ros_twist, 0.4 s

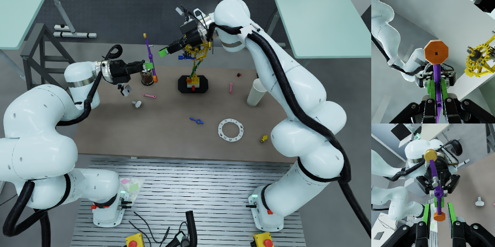R 486 129 418, -24 89 -40, 82 -4 -57, 32. L 458 184 372, 7 -99 14, 82 -3 -58, 10. Camera -143 27 1050, 44 0 -90, 3 -100 1

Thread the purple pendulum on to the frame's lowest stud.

right_twist: {linear: {x: 0.006, y: 0.035, z: 0.005}, angular: {x: -0.05, y: 0.02, z: 0.02}}
right_gripper: {position: 0.032}
left_twist: {linear: {x: 0.000, y: 0.000, z: 0.000}, angular: {x: 0.00, y: 0.00, z: 0.00}}
left_gripper: {position: 0.000}
